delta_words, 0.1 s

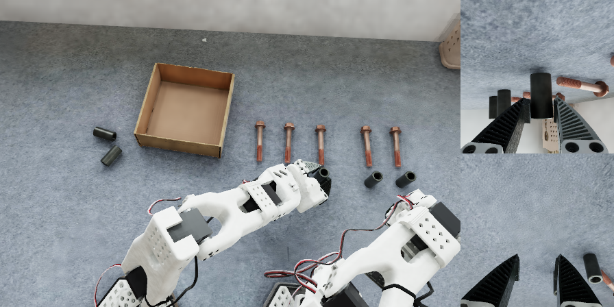R 251 488 111, 25 95 17, -69 5 72, 21. L 154 527 203, 66 61 44, -53 -5 85, 17. Camera 562, 2 91 41, 100 -2 0

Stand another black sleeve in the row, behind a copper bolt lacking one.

R right 0 tipaway 0 open 1 L right 5 down 7 away 1 tipright 2 close 17
